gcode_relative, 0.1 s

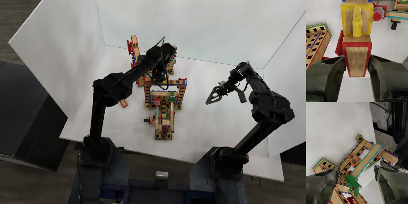R 277 -218 225, -37 57 -73, -67 37 64, 60. L 372 61 239, -2 28 -96, -100 -4 1, 31. Camera -197 31 996, 50 3 -87, 7 -100 1

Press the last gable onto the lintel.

T1 G91 G1 X-3.5 Y4.3 Z0.0 A-0.3 B-1.9 C3.7 S61.7
T2 G91 G1 X-0.1 Y0.0 Z0.4 A0.0 B0.0 C0.0 S0.0
